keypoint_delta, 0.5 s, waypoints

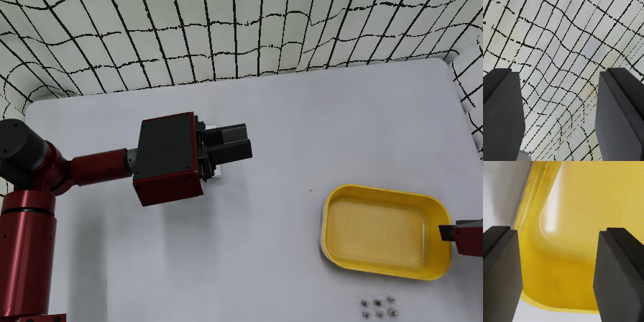R 413 619 67, -23 97 12, -95 -20 -23, 30. L 13 468 178, 98 -6 19, -12 55 83, 29. Camera 720, 3 95 30, 100 -3 0

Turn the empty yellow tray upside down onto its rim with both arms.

R511514542511492383500493422 L500498501501498496500503504
